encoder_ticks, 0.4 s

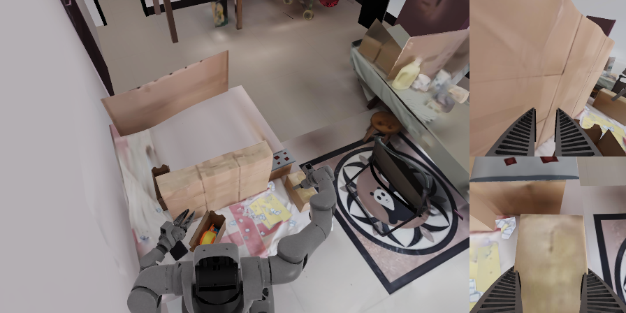R joints 16 -50 -96 -37 63 -33 36, 598 -508 124, 32 10 -94, 30 -95 0, 103. L joints 92 3 -16 -119 -13 9 -42, 419 168 241, 82 -51 -25, -45 -86 24, 33. Camera -174 -43 1602, 57 -3 -82, -7 -100 -1
2229,1479,958,1630,2761,1673,2455,103,3096,2078,1865,695,1897,2151,1572,33

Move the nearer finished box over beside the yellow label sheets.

2229,1480,957,1633,2760,1674,2457,97,3096,2078,1865,695,1897,2151,1572,35
